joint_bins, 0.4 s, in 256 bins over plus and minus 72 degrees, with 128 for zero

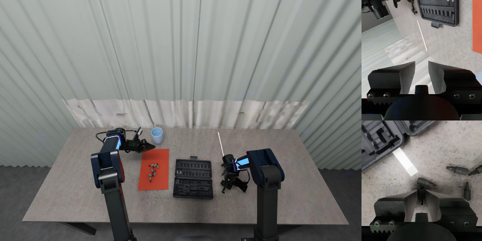R joints 7 126 59 -21 0 133, 322 -218 12, -1 1 -100, 80 -60 -1, 16. L joints 14 130 102 -61 63 26, 456 204 228, 18 -87 -46, 30 50 -82, 22. Camera -56 67 1016, 67 -2 -74, -3 -100 0

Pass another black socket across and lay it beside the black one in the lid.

128 127 128 127 128 128 0 128 128 128 128 128 128 67
